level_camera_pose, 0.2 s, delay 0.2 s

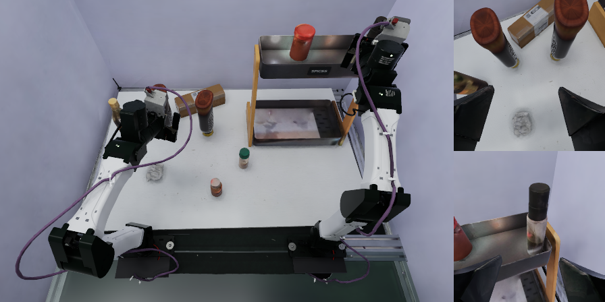R 418 495 628, 34 8 94, 94 -1 -34, 80. L -214 686 524, 21 40 89, 95 13 -29, 95. Camera 949, 0 86 51, 100 0 0
R605624407534508594594499466080 L446671381521540589595513471095

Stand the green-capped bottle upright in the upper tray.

R592631402515505599599502485080
